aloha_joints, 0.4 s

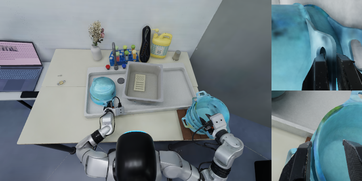R joints 29 -61 -85 -24 32 59 73, 187 -355 253, 85 17 -49, 32 -91 25, 27. L joints -31 36 -43 -20 59 56 -46, 364 135 56, 83 2 -56, -56 -3 -83, 9. Camera -21 27 868, 51 -7 -86, -4 -100 5
[-0.536, 0.630, -0.753, -0.347, 1.034, 0.972, -0.810, 0.10, 0.506, -1.059, -1.490, -0.414, 0.562, 1.026, 1.273, 0.33]

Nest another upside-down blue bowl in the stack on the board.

[-0.386, 0.577, -0.742, -0.368, 1.132, 0.921, -0.332, 0.00, 0.520, -1.066, -1.498, -0.404, 0.589, 1.019, 1.272, 0.34]
